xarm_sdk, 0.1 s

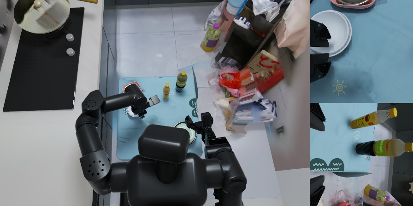R 370 -223 152, 79 13 -59, 16 -99 -1, 82. L 416 129 62, 17 10 -98, -85 -49 -20, 12. Camera -28 36 1380, 36 -1 -93, -4 -100 0
right.set_servo_cartesian([369.6, -222.5, 151.8, -179.3, -53.6, 8.5])
right.set_gripper_position(850)
left.set_servo_cartesian([416.1, 129.3, 62.3, -168.7, -0.2, -60.0])
left.set_gripper_position(124)

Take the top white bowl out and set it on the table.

left.set_servo_cartesian([415.7, 129.7, 55.2, -168.7, 0.0, -60.0])
left.set_gripper_position(134)
